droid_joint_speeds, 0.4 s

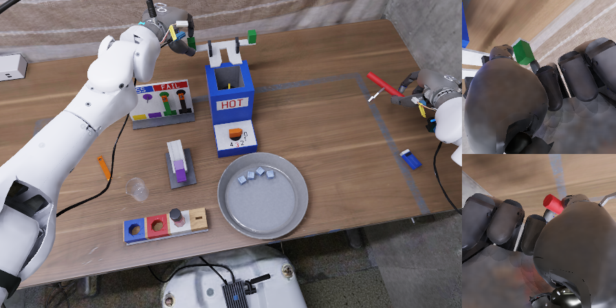R joints -65 -80 -11 -106 19 -45 -9, 577 -527 127, 47 23 -85, -51 86 -5, 16, tips -10 -156 231, -6 -174 230, 4 -143 136, 26 -145 127, 36 -153 115. L joints -9 18 69 -60 30 12 -14, 793 -10 204, 24 -18 -95, 97 -3 25, 36, tips -50 148 225, -49 191 226, -16 144 127, 5 147 123, 21 152 116. Camera 171 6 763, 45 -9 -89, -20 -98 0

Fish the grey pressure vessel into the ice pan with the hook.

[-0.98, 0.03, 1.17, -0.23, -0.58, 0.40, 0.48, 1.00, 0.000, 0.000, 0.000, 0.000, 0.000, 0.000, 0.000, 0.000, 0.000, 0.000, 0.000, 0.000, 0.000, 0.000, 0.000, 0.27, 0.51, -0.23, -1.08, -0.14, 0.14, 0.00, 0.60, 0.000, 0.000, 0.000, 0.000, 0.000, 0.000, 0.000, 0.000, 0.000, 0.000, 0.000, 0.000, 0.000, 0.000, 0.000]
